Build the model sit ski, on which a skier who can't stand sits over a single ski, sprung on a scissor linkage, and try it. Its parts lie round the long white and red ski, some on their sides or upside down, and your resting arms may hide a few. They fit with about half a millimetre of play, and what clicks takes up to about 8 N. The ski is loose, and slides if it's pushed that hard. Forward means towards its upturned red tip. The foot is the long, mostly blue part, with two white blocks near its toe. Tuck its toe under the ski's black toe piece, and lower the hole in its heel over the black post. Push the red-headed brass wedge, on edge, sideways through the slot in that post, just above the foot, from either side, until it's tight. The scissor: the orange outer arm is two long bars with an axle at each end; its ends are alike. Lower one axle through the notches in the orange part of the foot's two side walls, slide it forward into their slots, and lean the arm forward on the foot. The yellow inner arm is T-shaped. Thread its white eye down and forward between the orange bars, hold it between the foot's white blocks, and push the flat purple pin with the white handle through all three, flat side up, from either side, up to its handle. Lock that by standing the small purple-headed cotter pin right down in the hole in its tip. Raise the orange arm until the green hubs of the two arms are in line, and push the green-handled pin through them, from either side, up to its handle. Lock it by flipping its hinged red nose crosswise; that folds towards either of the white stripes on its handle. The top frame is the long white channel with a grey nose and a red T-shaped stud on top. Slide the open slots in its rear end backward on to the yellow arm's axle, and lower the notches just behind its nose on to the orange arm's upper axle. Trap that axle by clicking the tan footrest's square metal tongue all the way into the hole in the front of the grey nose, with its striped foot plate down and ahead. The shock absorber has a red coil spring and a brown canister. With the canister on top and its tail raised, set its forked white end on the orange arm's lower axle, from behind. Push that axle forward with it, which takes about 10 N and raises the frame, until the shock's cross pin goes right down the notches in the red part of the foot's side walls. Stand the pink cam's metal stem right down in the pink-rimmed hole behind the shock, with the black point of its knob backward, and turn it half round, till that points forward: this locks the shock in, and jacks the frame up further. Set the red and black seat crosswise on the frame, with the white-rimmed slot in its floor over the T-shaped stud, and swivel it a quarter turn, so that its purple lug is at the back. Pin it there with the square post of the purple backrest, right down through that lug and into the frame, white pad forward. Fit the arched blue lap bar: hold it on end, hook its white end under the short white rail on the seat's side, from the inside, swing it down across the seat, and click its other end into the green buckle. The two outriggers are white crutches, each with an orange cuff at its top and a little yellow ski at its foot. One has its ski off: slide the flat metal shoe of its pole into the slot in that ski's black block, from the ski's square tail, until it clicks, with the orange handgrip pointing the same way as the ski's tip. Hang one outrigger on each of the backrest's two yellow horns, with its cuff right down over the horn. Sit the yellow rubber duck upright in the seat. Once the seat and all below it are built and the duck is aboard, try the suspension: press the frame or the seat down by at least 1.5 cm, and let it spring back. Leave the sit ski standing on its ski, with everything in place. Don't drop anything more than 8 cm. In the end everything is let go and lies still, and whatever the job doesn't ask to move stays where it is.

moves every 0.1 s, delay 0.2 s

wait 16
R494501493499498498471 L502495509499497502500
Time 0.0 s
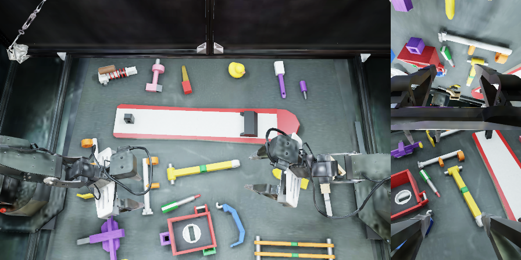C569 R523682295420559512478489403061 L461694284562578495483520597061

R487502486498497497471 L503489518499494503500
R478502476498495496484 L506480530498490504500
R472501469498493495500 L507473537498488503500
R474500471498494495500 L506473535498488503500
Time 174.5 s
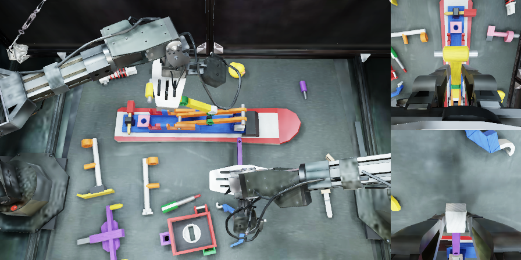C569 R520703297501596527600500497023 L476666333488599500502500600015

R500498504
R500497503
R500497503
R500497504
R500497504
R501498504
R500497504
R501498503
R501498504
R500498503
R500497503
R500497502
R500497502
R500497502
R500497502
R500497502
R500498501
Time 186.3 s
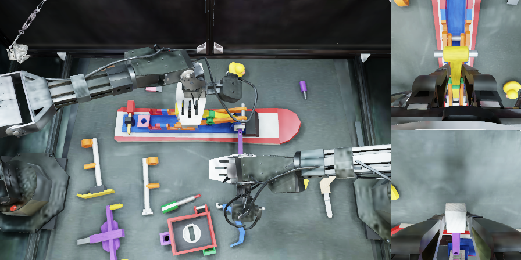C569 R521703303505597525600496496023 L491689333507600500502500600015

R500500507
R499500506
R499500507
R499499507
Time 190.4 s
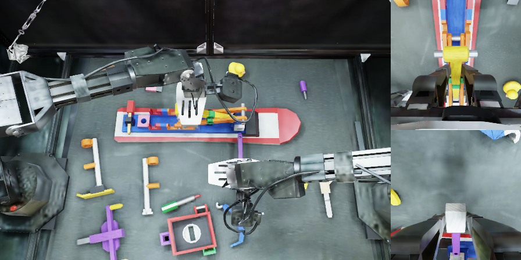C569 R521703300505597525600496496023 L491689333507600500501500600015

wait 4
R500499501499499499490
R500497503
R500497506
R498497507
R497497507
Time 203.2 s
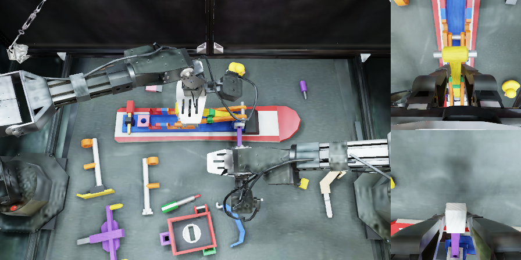C569 R521703307507597525600494498024 L492688334508600500501500600015

R502498513 L498505499
R502498513 L497507499
R502498513 L496508499
R502498513 L496508498
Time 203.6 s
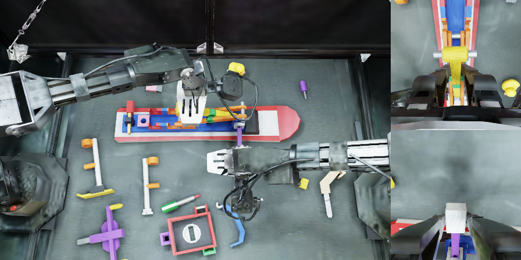C569 R521703307507597525600494498024 L492688334509600500501500600015

R502498512 L495507499
R502498512 L495507499
R502498512 L495507499
R502498513 L495507498
R502498512 L495507499
R502498512 L495507499
R502498512 L495507499
R502498512 L495507498
R502498512 L495507498
R502498512 L495507499
R502498512 L495507498
R502498513 L495507499
R502499512 L495507499
R502498512 L495507498
R502498513 L495507499
R502498512 L495507498
R502498509501501501490 L495507498
R501498506 L495507498
R502498504 L495507498
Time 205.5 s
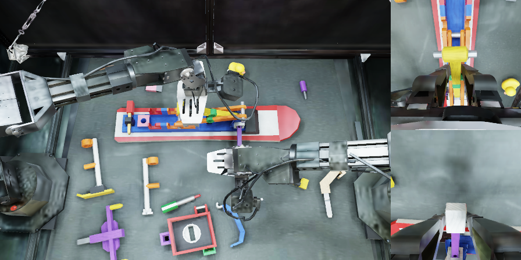C569 R521703307507597525600494498024 L492688334509600501501499600015

R502498501501500500490 L495507499
R503499498 L495507498
R503498495501499500490 L495507499
R502498493 L495507498
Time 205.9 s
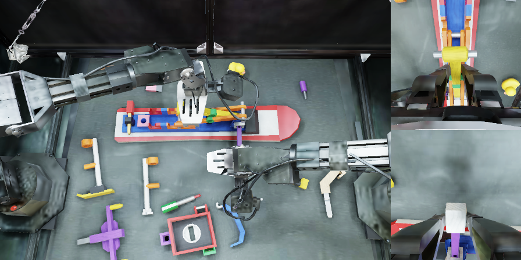C569 R520703307506596526600494498023 L492688334509600501501499600015

R502498491 L495507499
R502498491 L495507499
R502498492 L495507498
R502498492 L495507499
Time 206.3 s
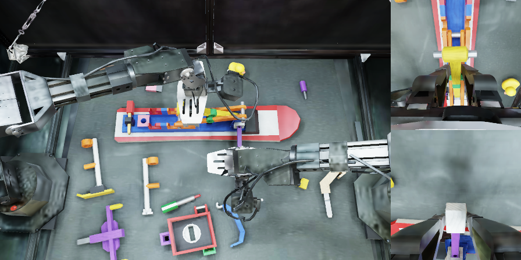C569 R521703307506596527600494498023 L492688334509600500501499600015

R502497492 L495507499
R502498493 L495507499
R502498492 L495507499
R502498493 L495507499
R502497492 L495507499
R502498492 L495507499
R502498492 L495506499
R502498492 L497505499
R502498492 L497504500
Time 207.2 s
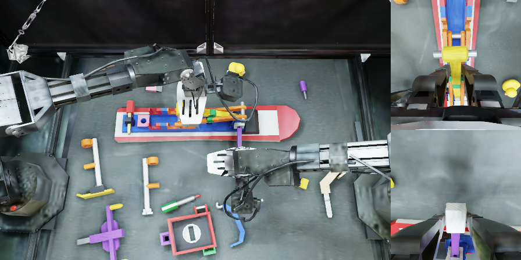C569 R521703307506596527600494498023 L492689333508600500501499600015

R502498492 L498504500
R502498492 L498504500
R502498493 L498504500
R501497493 L498504500
R501497492 L498504500
R502497492 L498504500
R501497492 L498503499
R502498493 L499502499
R502497493 L499501500
R502498493
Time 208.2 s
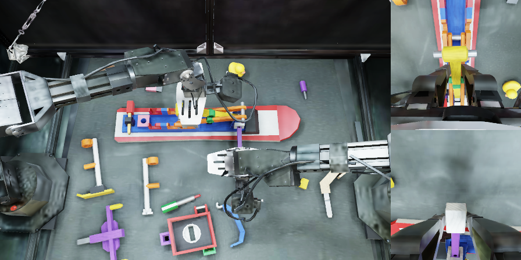C569 R521703307506596527600494498023 L491689333508600500502499600015

R502498493 L500502500
R501498493 L499502500
R502498493
R502498493
R502498495499499500506
R502498498
R502498500
R502498502
R502497505
R502498506500500500500
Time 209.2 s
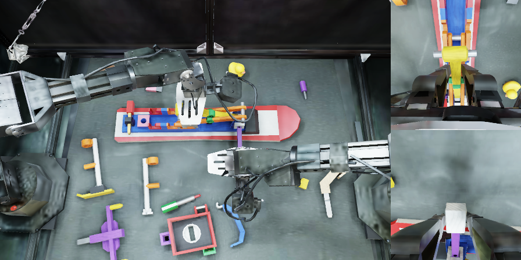C569 R521703307506596527600494499024 L491689333508600500502499600015

R502497508
R502498510
R502498512
R502497514
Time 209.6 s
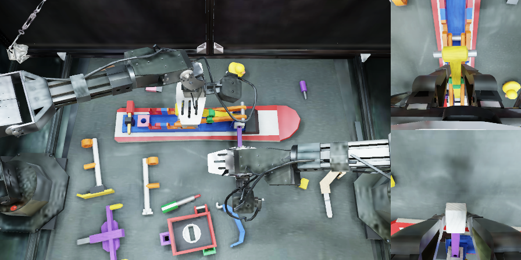C569 R521703307506596526600494499024 L491689334508600500501499600015

R502498515
R502497517
R502497517
R502497517
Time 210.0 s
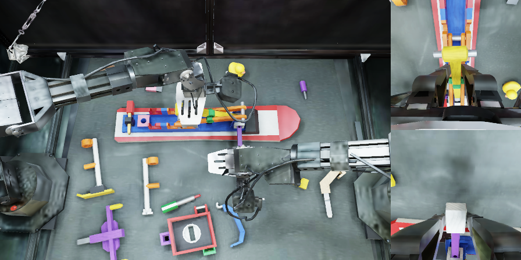C569 R521703307507596525600493500024 L491689334508600500501499600015

R502497517
R502497516
R502497517502503501500
R502497516501503501500
R502497517
R502497517
R502497516
R502497516
R502497517
R502497517502502501500
R502497516
R502497516 L501499499
R502497516 L501498499
R503497516 L501497500
R502497516 L501496500
R502497516 L500497499
R502497516 L500496499
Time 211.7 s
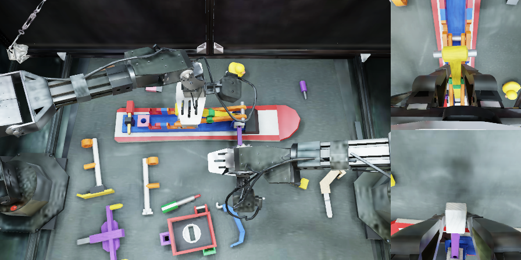C569 R521704307506597525600493500024 L491689334507600500501500600015

R503497516 L501496500
R503497516 L501497500
R503497516 L501496500
R503497516 L501497499
R502496516 L501496499
R503497515 L501497499
R503497515 L501496499
R503497515 L501496500
R503497515 L501497499
R503497516 L501498500
R503497515 L501496499
R503497516 L501497499
R503497516 L501497499
R503497515 L501496500
R503497516 L501497500
R502496516 L501499499
R503497516 L501501499
R503497516
R503497515 L501501499
R503497516 L501502500
R503497515 L501503499
R503497516 L501504499
R502496516 L501504500
R503497516 L501503499
R503497516 L501503499
R502496516 L501503499
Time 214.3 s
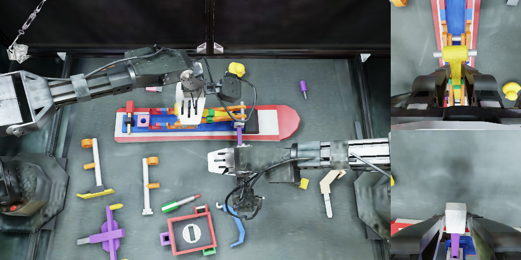C569 R521704308506597525600494500024 L491690334507600500501500600016

R503497516 L501502499
R503497516 L501502499
R503497516 L501502500
R503497516 L501502499
R502496516 L501502499
R502496516 L501502499
R502497515 L501502499
R503497516 L501502499
R503497516 L501502499
R503497512501502500490 L501502499
R502497508 L501502499
R502497505 L501502499
R501497503501501500490 L501502499
R501497502 L501502499
R501497499 L501502499
R501497497500500500490 L501501499
R501497496
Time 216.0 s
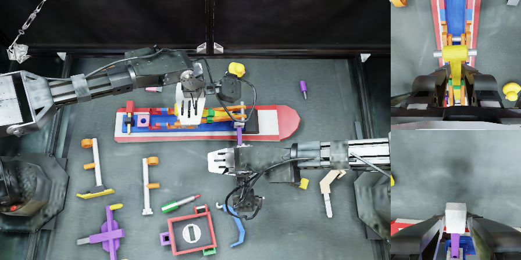C569 R521704308506597525600494500024 L491690334507600500501500600016

R501498493
R501498490
R501498491
R501497492
R501498492
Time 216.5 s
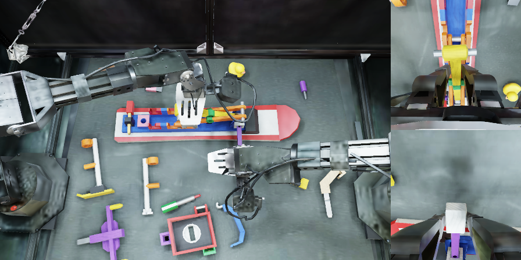C569 R521704307506596526600494500024 L491690334507600500501500600016

R501498491
R501498492
R501498492
R501498492
R501498493
R501499493
R500499493
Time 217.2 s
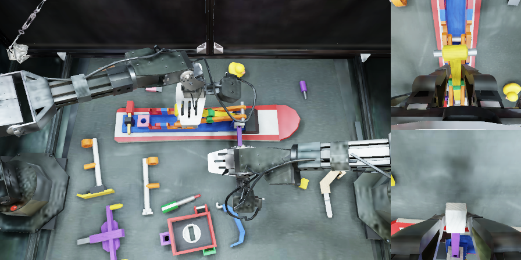C569 R521703307506596526600494500023 L491690334507600500501500600015

R499500494
R500501495
R499500495
R499500495
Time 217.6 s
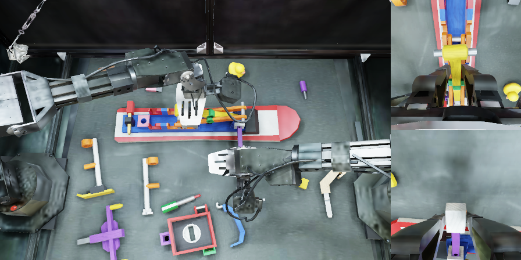C569 R521703307506596526600493500023 L491691333507600500501500600015

R500500496
R500500496
R500501496
R499500496
R499500496
R499501497
R499500497
R499500497
R499501497
R499500497
R499500497
R499500497
R499501498
R499501497
R499500497
R499500497
R499500497
R500501498
R499500498
hold
R500501502
R500500506
R500500507
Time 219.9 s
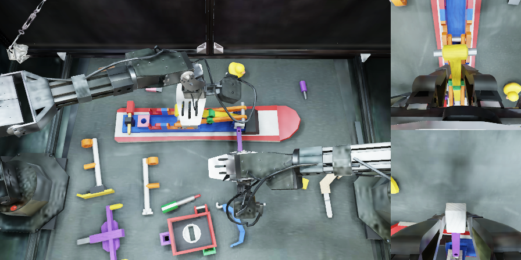C569 R521703304506597525600494501023 L491691333507600500501500600015

R500500507
R500500507
R500500507
R500500507 L500498500500500500490
R500500507 L499495500
R500500507 L500495500
R499499506 L500495500
R500500506 L500495500
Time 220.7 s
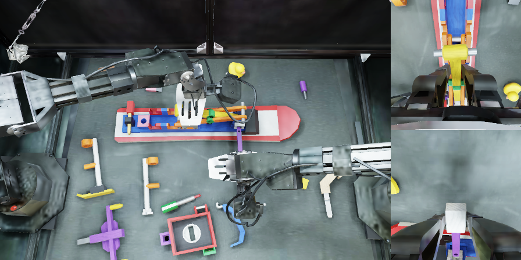C569 R521703304506597525600494500023 L491690333507600500501500600015

R500500506 L500495500
R500500506 L500495500
R500500506 L500495500
R500500505 L500495500
R500500504 L501495500
R500500502 L500495500
L501495500
R500501502 L501495501
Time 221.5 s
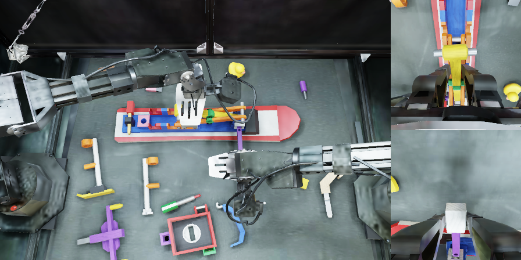C569 R521703305506597525600494500023 L491690333506600500501500600015

L501495500
L501495500
L501495500
L501496500
L501495500
L501495500
L501495500
L502495500
L501495501
L501496500
L501495500
L501495500
L501495500
L501495500
L501496500
L502496500
L502497500
L501497500
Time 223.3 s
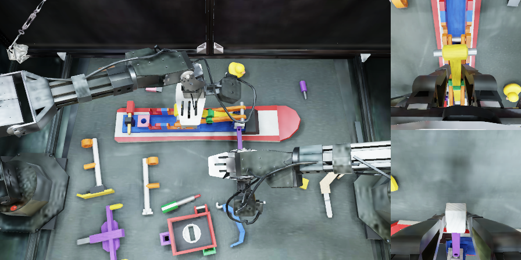C569 R521703305506597525600494500023 L491690333506600500501500600015

L501497500
L502497500
L501497500
L502497500
L502497500
L502494500
L502493500
L502494500
L502495500
L503495500
L503494500
L503495500
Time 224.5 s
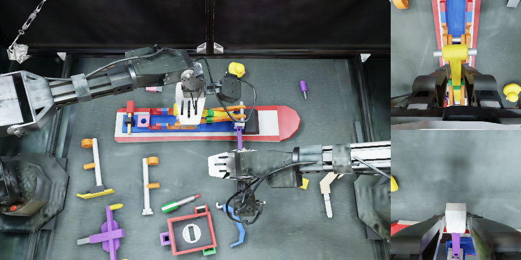C569 R521703305506597525600494500023 L490690333506600500501500600015

L503496500
L502496500
L503496500
L503496500
L503496500
L503496500
L503496500
L503496500
L502497500
L502497501
L501497500
L501498500
L501497500
L501498500
L501498500
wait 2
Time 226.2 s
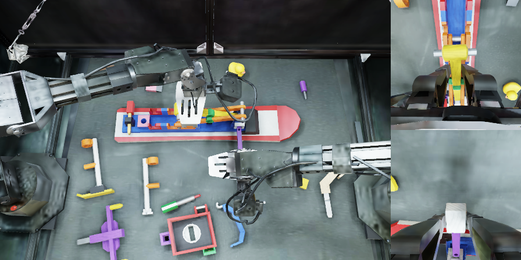C569 R521703305506597525600494500023 L491689333506600500501500600015

hold
hold
hold
hold
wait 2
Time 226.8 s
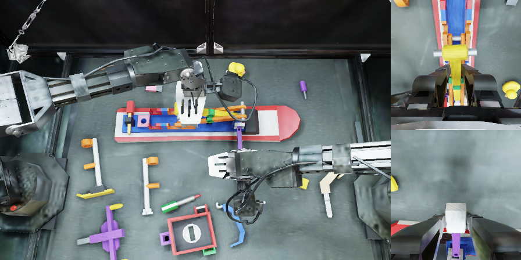C569 R521703305506597525600494500023 L491688333507600500501500600015

hold
R500500503500500500506 L499500500500500500506
R500499505
R501499507
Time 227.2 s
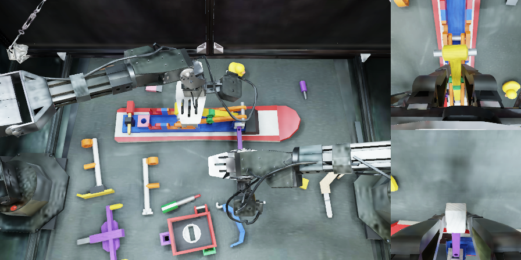C569 R521703305506597525600494500024 L491688333507600500501500600015

R501499509
R501499512
R501499514
R501499515
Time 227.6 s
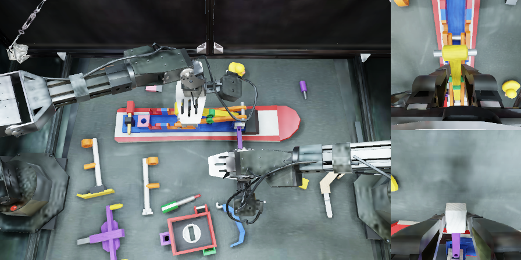C569 R521703305506597525600493501024 L491688333507600500501500600015

R500499514 L499502500
R501499515 L499502500
R501499517 L499502500
R501498518501502501500 L499502500
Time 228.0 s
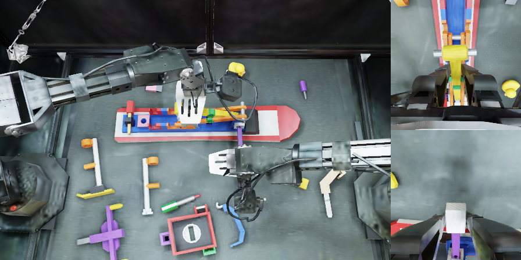C569 R522703307506597524600493501024 L491688333507600500501500600015

R501498519 L499502500
R501498519
R501498518 L499502500
R501498518502502500500 L499502500
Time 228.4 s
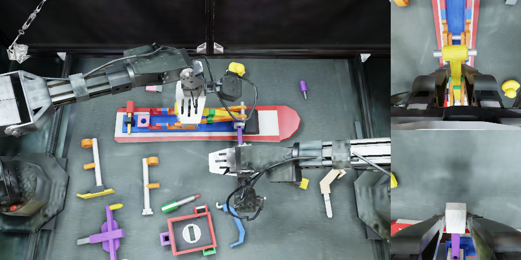C569 R521703307506597523600494501024 L491688333507600500501500600015

R501498518502502500500 L499502500
R501498517502502500500 L499502500
R500497517502502501500
R501497518502502501500
R501497517502502501500 L499502500
R501497517502502501500 L499502500
R501497517502502501500 L500502499
R501497517502502501500
R501497517502502501500
R501497517502502501500
R501497518502503501500
R501497517502502500500 L499502500
R501497517502502501500 L499501500
R501497517502502501500
R501497517502502500500 L499500500
R501497517502502501500 L499500500
R501497517502502501500 L500498500
R501497517502502501500 L499498500
R501497517502502500500 L500498500
R501497517502502500500
R501497517502502501500 L500498500
R501497517502502501500 L500498500
R501497517502502501500 L500498500
R501497517502502500500 L500498500
R501497517502502500500 L500498500
R501497517502502501500 L500498500
R501497517502502501500
R501497517502502500500
R501496517502502501500
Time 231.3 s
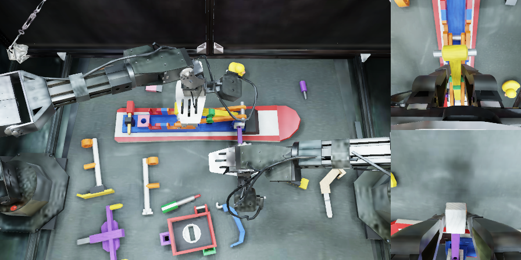C569 R521704307506597523600493501024 L491688333507600500502500600016

R501497517502502501500
R501496517502502501500
R501497517502503500500
R501497517502503500500 L501501501
R501497517502502501500 L501501501
R501496517502502501500 L501503500
R501497517502502501500 L501503500
R501497517502502501500 L500504501
R502497517502502500500 L500505501
R501496517502502501500 L499506501
R501497517502502501500 L499507501
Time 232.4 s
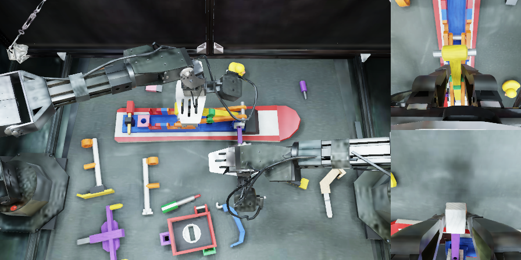C569 R521704307506597523600493501024 L491687333507600500501500600016

R501497518502503501500 L498507501
R501496517502502501500 L497507500
R501496517502502501500 L497507500
R502497517502502500500 L496507500
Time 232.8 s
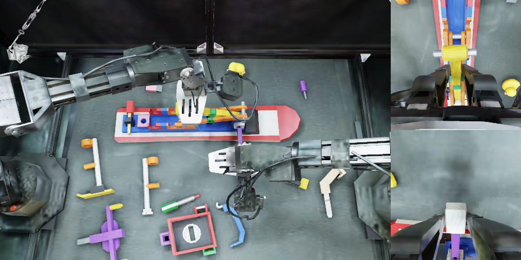C569 R521704307506597523600493501024 L492687333509600500501500600016

R502497517502502500500 L496507500
R501496517502503501500 L497507501
R501497517502502501500 L497507500
R501497517502502501500 L497507499
R501497517502502501500 L497507500
R502497517502502500500 L497507500
R501496517502502501500 L496507500
R502497517502502500500 L496507500
R501496517502502501500 L497506500
R501497517502502501500 L497506500
R501497517502502501500 L497505500
R501496517502502501500 L497506500
R502497517502502500500 L497506500
R501497517502502500500 L497506500
R501497517502502501500 L497506500
R501496517502502501500 L497505500
R502497517502503500500 L498504500
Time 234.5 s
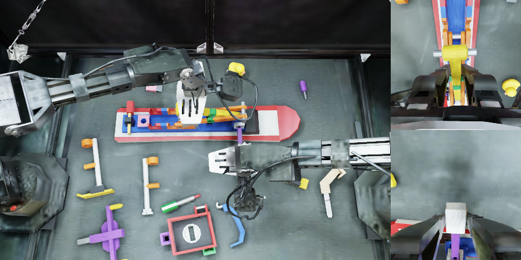C569 R521704307506597523600493501024 L492688333509600500501500600016

R501496517502502501500 L498503500
R501497517502502501500 L498503500
R501497517502503501500 L498503500
R501496517502502501500 L498504499
R502497517502503500500 L498503500
R501496517502502501500 L498503499
R501497517502502501500 L498503500
R501497517502502501500 L498502500
R502497517502502500500 L498503500
R501496517502502501500 L498502500
R501496517502502501500 L498502500
R502497517502502500500 L498503500
R501496514502502501490 L498503500
R501496510502502501490 L498502500
R501497506 L499502499
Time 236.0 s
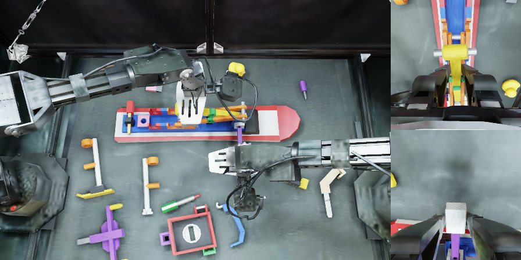C569 R521704307506597523600493501024 L492688333508600501502499600016

R500496504 L499502499
R500497504 L499502499
R500497501 L499502500
R501497498
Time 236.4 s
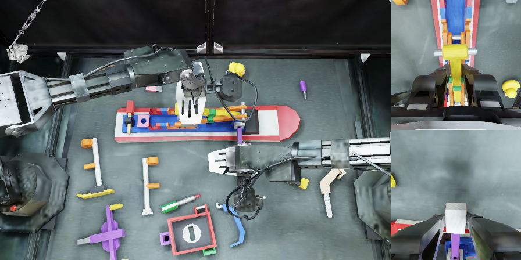C569 R521704307506597524600494500024 L492689333508600501502499600016

R501497497501500500490
R500497495
R501498493
R501498493
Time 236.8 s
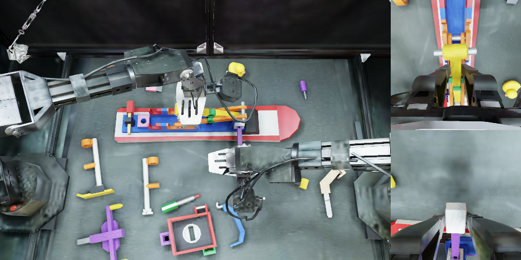C569 R521704307506597524600494500023 L491689333508600500502500600015

R500497493
R500498494
R500498494
R500498493
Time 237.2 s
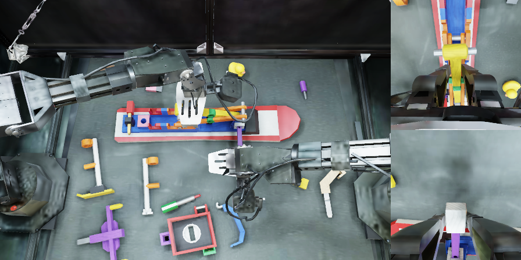C569 R521703307506597525600494500023 L491689333507600500502500600015

R500498494
R500498494
R500498494
R500498494
R500498494
R500498495
R500498496
R500498496 L501499501
R501499496 L501499501
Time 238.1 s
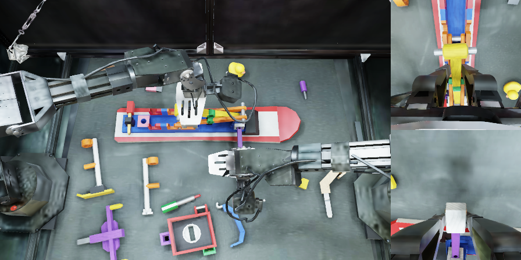C569 R521703306506597525600494500023 L491689333507600500502500600015

R500498496
R500498496
R500498497
R500498497
R500498497
R500498496 L501499501
R500498496 L500499501
R500499496 L498501501501500500490
R500499496 L497503501
R500498496 L497503500
R500498497 L498500500
R500498497 L498499500
R500498496 L498498500
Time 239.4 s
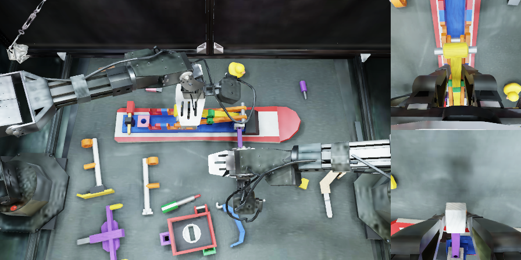C569 R521703306506597525600494500023 L491691333507600500502500600015

R500498497 L499497500
R500498497 L499498500
R500498497 L498497500
R500498497 L499497500
R500498497 L499497500
R500500497 L498497500
R500500498 L499497500
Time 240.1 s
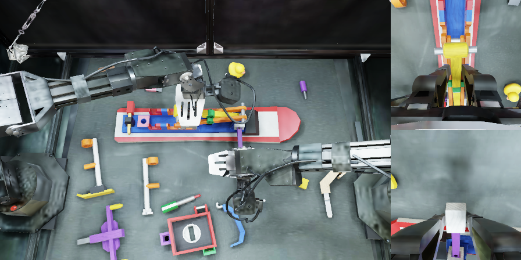C569 R521703306506597525600494500023 L491691333507600500502500600015

R500500498 L499497500
R499500498 L499497500
R499500498 L499498500
R500500498 L499497500
L499497500
L498497500
L499497500
L499497500
L499497500
L499497500
L499497500
L499497500
L498497501
L499497500
L499497500
R500500507 L499497500
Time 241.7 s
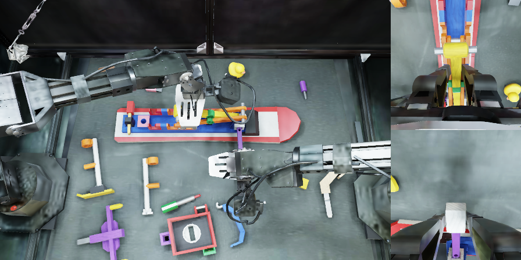C569 R521703304506597524600494501023 L491691333507600500502500600015

R501500508 L499497500
R501500507 L499497500
R500500507 L498497500
R500500506 L499497500
R500500507 L499497500
R501500507 L499497500
R501500506 L497498500
R501500506 L495500500
R501500507 L496499500
R500500507 L496498501
R501500507 L496498501
